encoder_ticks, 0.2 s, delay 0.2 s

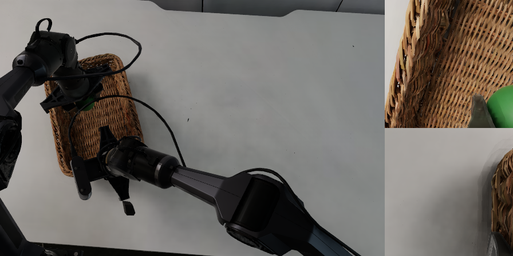R joints 67 144 -114 -3 39 -47, 234 226 51, 16 39 -91, 88 35 31, 12. L joints -4 112 -74 1 56 -46, 364 287 111, -3 1 -100, 66 -75 -3, 43. Camera 8 10 930, 35 3 -93, 8 -100 0
2811,3692,746,2013,2493,1509,12,2006,3324,1203,2059,2688,1527,43

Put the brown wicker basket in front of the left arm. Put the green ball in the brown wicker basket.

2814,3708,747,2019,2466,1509,0,2015,3415,1254,2063,2545,1530,0
